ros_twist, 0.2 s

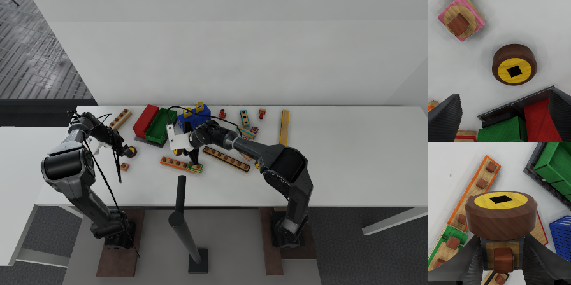R 286 71 141, 27 42 -87, 90 22 39, 31. L 330 335 79, 17 -27 -95, 79 62 -4, 76. Camera -175 -37 889, 54 0 -84, 0 -100 0

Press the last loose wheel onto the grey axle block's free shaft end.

right_twist: {linear: {x: 0.000, y: 0.000, z: 0.000}, angular: {x: 0.00, y: 0.00, z: 0.00}}
right_gripper: {position: 0.000}
left_twist: {linear: {x: -0.001, y: -0.003, z: 0.002}, angular: {x: -0.02, y: 0.00, z: 0.02}}
left_gripper: {position: 0.076}
